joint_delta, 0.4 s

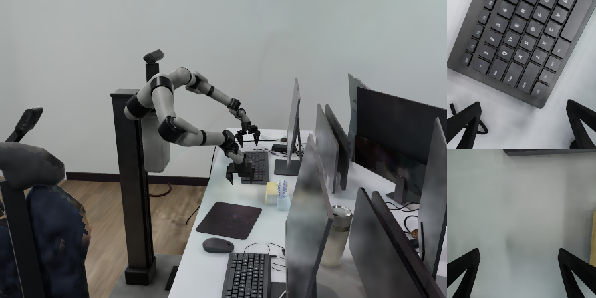R joints -42 52 -64 -114 4 42 -44, 403 -101 58, 8 29 -95, 100 -5 7, 81. L joints -29 76 -43 -82 20 4 -53, 412 438 52, 19 -31 -93, -88 -47 -2, 89. Camera 496 -1749 822, -10 93 -34, 99 11 0

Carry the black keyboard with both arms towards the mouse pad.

R611298597523602740671508 L501497501504503498497500
